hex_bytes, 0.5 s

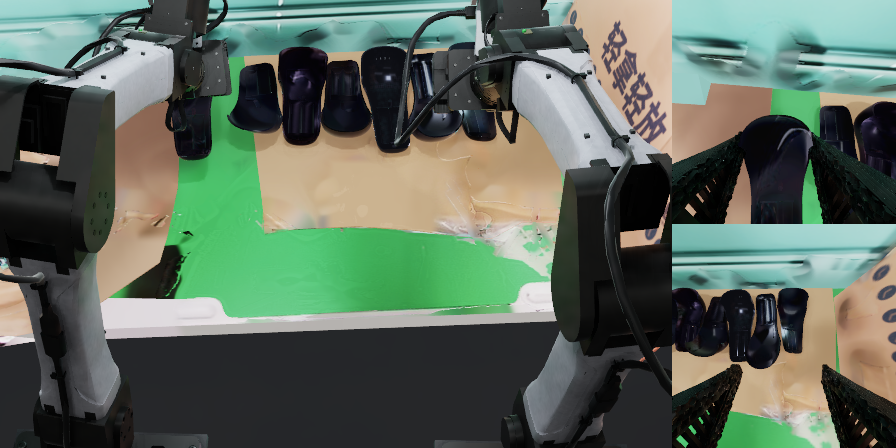R 171 791 655, -3 83 56, 100 1 3, 83. L -192 856 732, -9 78 62, 99 1 12, 66. Camera 931, 0 86 51, 100 0 0

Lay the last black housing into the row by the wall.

75D7FC76A7F37DF8161C37A88419057CC80383B7CF
